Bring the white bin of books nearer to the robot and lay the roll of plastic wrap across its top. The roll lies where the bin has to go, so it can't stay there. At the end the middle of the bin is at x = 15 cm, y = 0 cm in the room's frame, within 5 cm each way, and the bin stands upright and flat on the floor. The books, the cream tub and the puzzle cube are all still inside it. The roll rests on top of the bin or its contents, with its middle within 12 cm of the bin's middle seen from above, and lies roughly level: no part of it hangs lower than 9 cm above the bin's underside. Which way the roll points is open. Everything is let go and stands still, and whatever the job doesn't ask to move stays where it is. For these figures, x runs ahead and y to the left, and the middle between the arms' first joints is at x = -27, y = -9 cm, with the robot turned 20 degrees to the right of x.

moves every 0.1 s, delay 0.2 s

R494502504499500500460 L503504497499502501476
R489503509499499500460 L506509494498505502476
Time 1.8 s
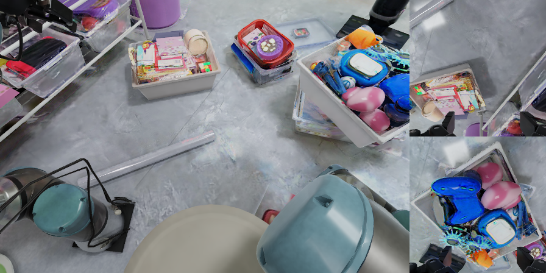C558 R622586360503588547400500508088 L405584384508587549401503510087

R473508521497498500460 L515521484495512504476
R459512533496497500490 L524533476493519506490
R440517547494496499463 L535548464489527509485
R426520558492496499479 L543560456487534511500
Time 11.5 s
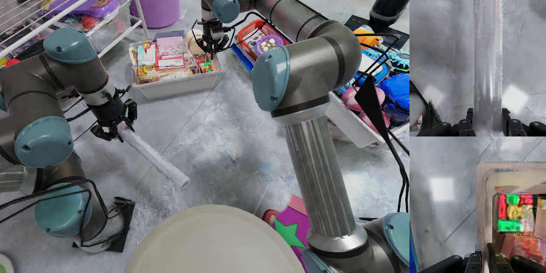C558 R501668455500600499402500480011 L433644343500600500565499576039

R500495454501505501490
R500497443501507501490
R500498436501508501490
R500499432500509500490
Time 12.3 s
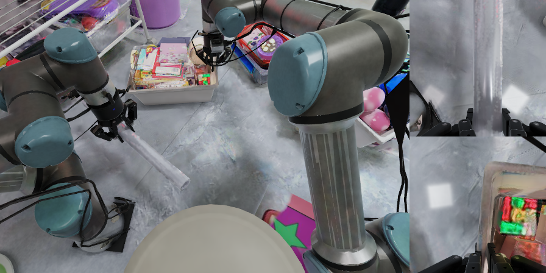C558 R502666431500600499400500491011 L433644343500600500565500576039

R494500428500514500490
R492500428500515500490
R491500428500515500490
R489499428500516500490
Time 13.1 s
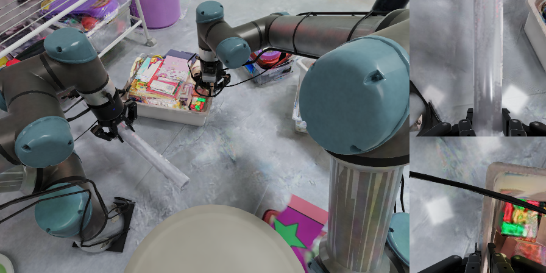C558 R499666396500600499401501516012 L434644343500600500565500576039

R483500430500517501490
R481500430500517501490
R480500430500517500490
R479500431500516500490
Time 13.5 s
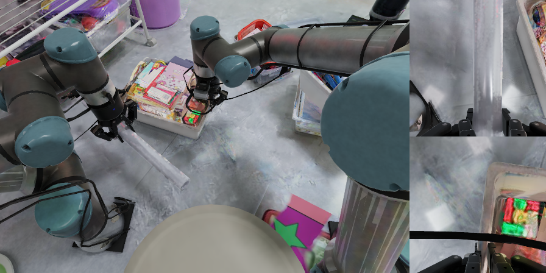C558 R495666380500600500405500530012 L434644343500600500565500576039

R479500431500516500490
R481500431500514500490
R483500431500513500490
R487500436500511500490
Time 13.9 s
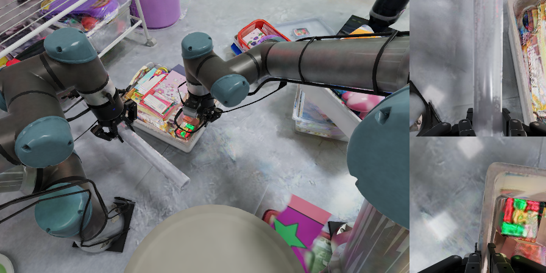C558 R490666363500600500410500543012 L434644343500600500565500576039

R491500442500508500490
R495500454500506500490
R497500465500503501490
R498502477
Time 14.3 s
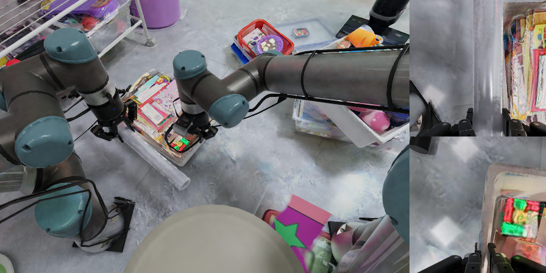C558 R487666348501600500414501551012 L434644343500600500565500576039

R499504487
R499503492
R499503496
R499502497
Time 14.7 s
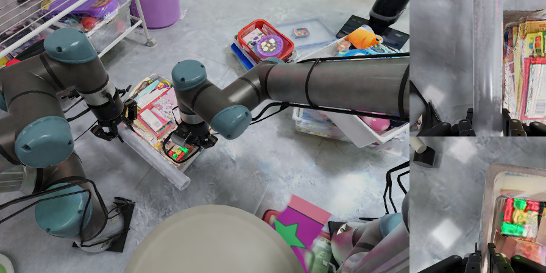C558 R487666343500600500414500552012 L434644343500600500565500576039

R498501498
R498500498
R498500498
hold
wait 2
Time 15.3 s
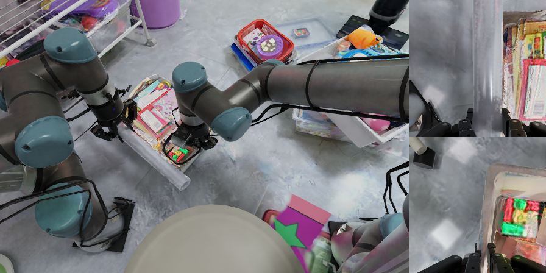C558 R487667343500600500414500552012 L434644343500600500565500576039

hold
hold
hold
R501501501500500500523
R502501500500500499523
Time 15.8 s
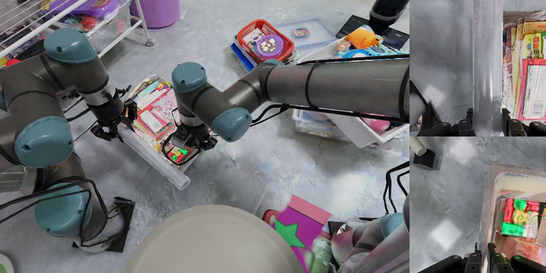C558 R487667342500600500414500552012 L434644343500600500565500576039

R502495500500500499523
R502490500500500499523
R502472500500501500514 L504500506
R502456501 L507500512
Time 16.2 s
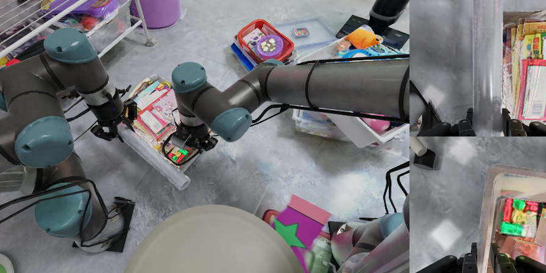C558 R487667342500600499414500551035 L434644343500600500565500576039

R506434502 L518500530500499500490
R511418502 L528499546
R530412506 L536500560500498500490
R547412508 L542501569500497500490
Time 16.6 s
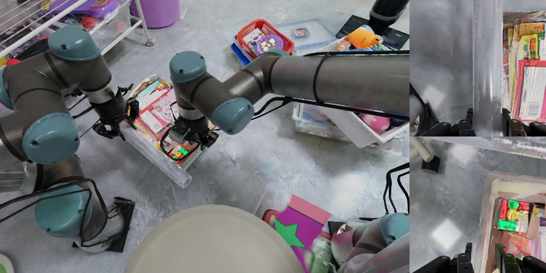C558 R487655342500600499415500552035 L436644347500600500565500576039

R566420511 L539511565
R580429512 L534520558
R584439513 L524528541
R583447512 L515533526
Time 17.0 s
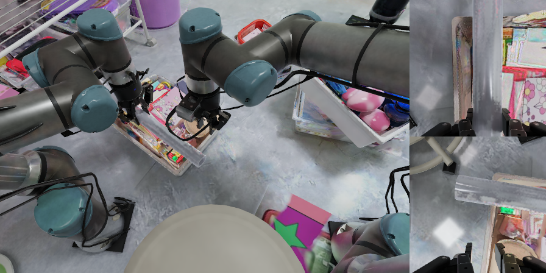C558 R499634344499600499415500552035 L445646363500600500563500577039

R574458510 L508529515
R564465508 L504525507
R549474506 L502517503
R537481504 L501511502
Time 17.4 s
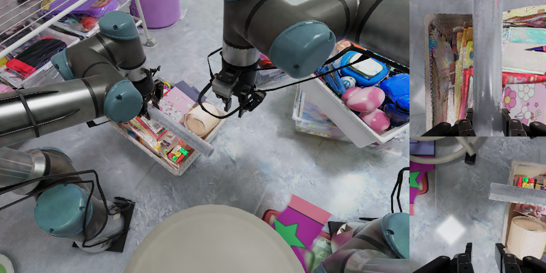C558 R518622348499600500415500552035 L449653369500600500563500578039

R524488503 L500506501
R514493502 L500503501
R508496501
R505498501
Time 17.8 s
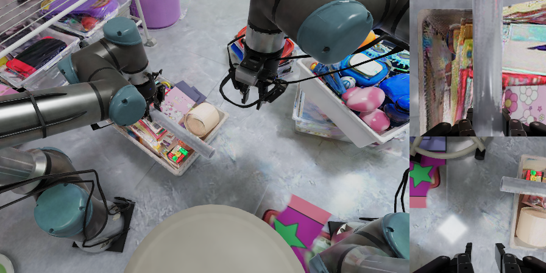C558 R525618348499600500415500552035 L449655369500600500563500578039

R503499501
R502499501
hold
L500500500500500500525
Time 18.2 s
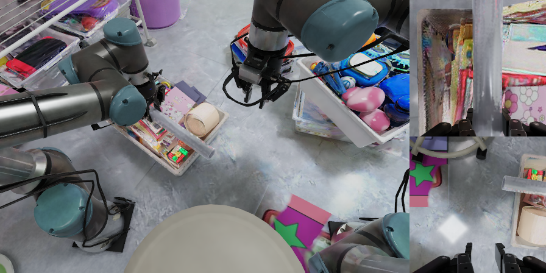C558 R527617348499600499415500552035 L449655369500600500563500578039

L500499500500500500525
L500494500500500500525
L500489500500500500525
L500473500500500500525
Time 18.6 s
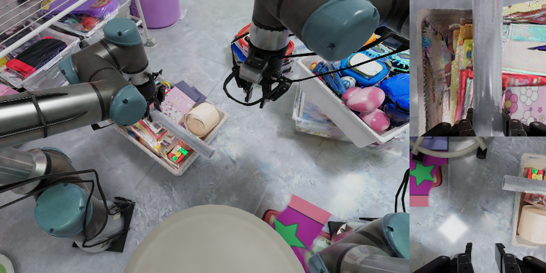C558 R527617349500600500415500552035 L449655369500600500563500578039

L500459500500500500511
L500440500
L500425500
L500422500
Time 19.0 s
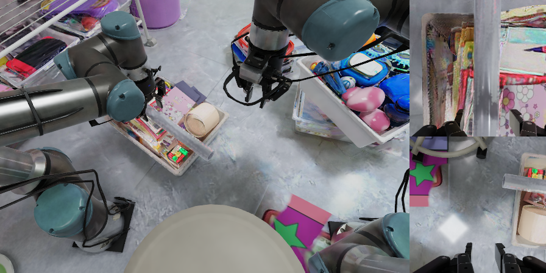C558 R527617349500600500415500552035 L449649369500600500563500578064

L500423499
L500438499
L500451499
L500468499
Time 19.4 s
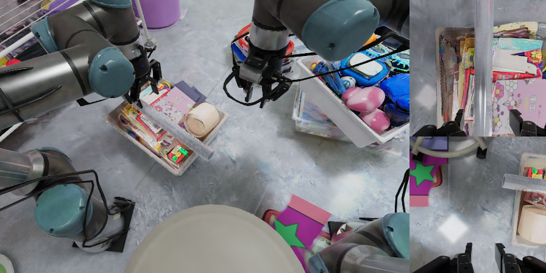C558 R527617349500600500415500552035 L449631369500600500563500578064

L500481499
L500489500
L500494500
L500497500
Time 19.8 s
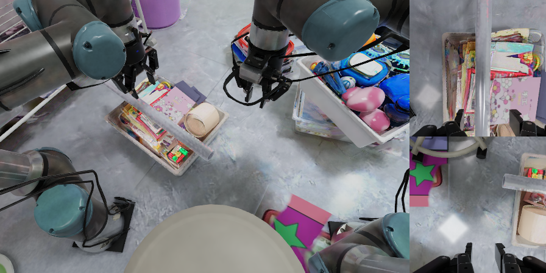C558 R527617349500600500415500552035 L449624369500600500563500578064

L500498500
hold
hold
hold
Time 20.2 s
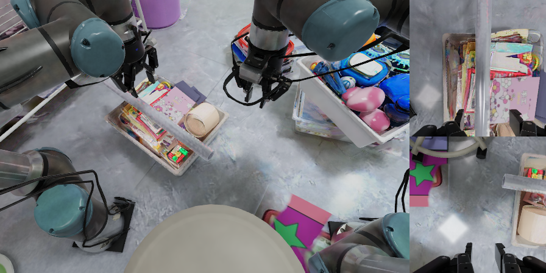C558 R527617349500600500415500552035 L449623369500600500563500578064

hold
hold
hold
hold
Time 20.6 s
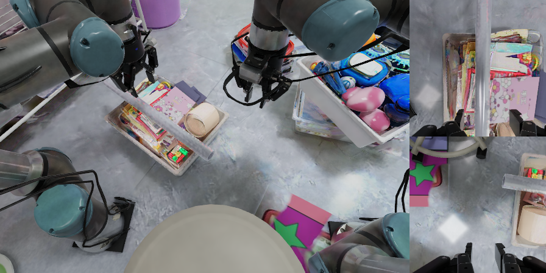C558 R527617349500600500415500552035 L449623369500600500563500578064

hold
hold
hold
hold
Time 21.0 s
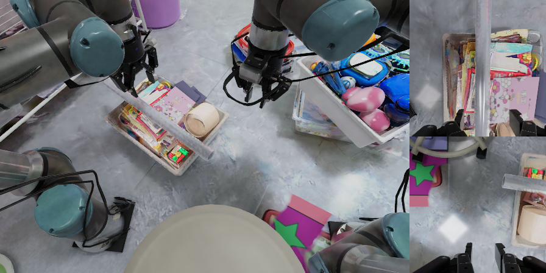C558 R527617349500600500415500552035 L449623369500600500563500578064

hold
hold
hold
hold
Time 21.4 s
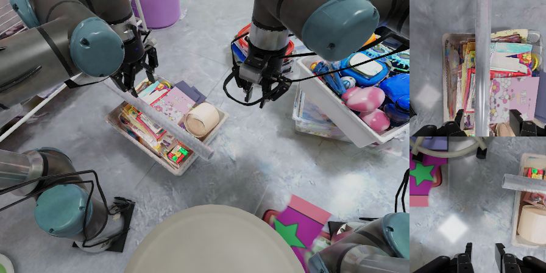C558 R527617349500600500415500552035 L449623369500600500563500578064

done
